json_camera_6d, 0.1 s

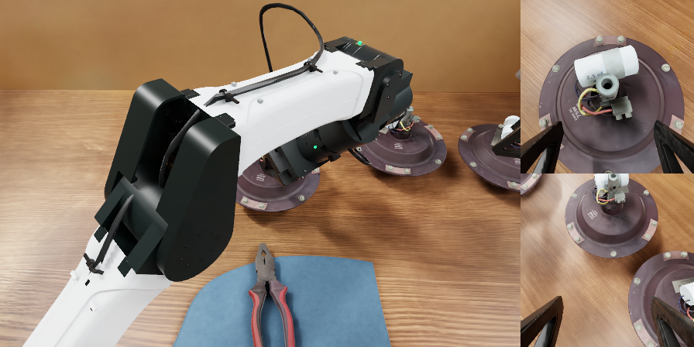R 377 -54 531, -41 21 89, 73 -51 46, 72. L 41 -25 591, -41 20 89, 76 -46 46, 74. Camera 531, -1 -67 -74
{"right": {"position": [0.377, -0.054, 0.531], "rotation": [-0.549, -0.834, -0.053, 0.727, -0.508, 0.461], "gripper": 0.072}, "left": {"position": [0.041, -0.025, 0.591], "rotation": [-0.498, -0.866, -0.038, 0.763, -0.458, 0.456], "gripper": 0.074}}

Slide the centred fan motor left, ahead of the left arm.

{"right": {"position": [0.377, -0.054, 0.531], "rotation": [-0.550, -0.834, -0.054, 0.727, -0.509, 0.461], "gripper": 0.072}, "left": {"position": [0.029, -0.028, 0.606], "rotation": [-0.528, -0.848, -0.046, 0.739, -0.486, 0.467], "gripper": 0.074}}
